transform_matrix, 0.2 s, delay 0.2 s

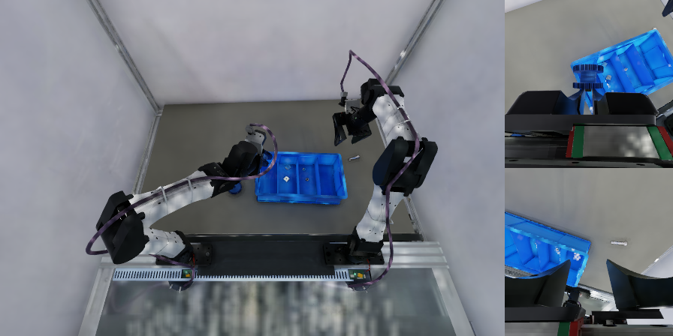R 407 -320 143, 21 21 -95, 24 -96 -16, 75. L 296 24 172, 71 -44 -56, -47 -88 9, 12. Camera -103 19 855, 48 4 -87, 0 -100 -4
right matrix: 0.949 0.236 0.208 0.407 0.191 -0.958 0.215 -0.320 0.250 -0.164 -0.954 0.143; gripper: 0.075
left matrix: 0.529 -0.468 0.707 0.296 -0.195 -0.879 -0.436 0.024 0.826 0.093 -0.557 0.172; gripper: 0.012

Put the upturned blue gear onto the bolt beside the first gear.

right matrix: 0.965 0.245 0.093 0.413 0.240 -0.969 0.064 -0.383 0.106 -0.039 -0.994 0.105
left matrix: 0.634 -0.208 0.745 0.301 -0.110 -0.978 -0.179 0.007 0.766 0.032 -0.643 0.163; gripper: 0.000
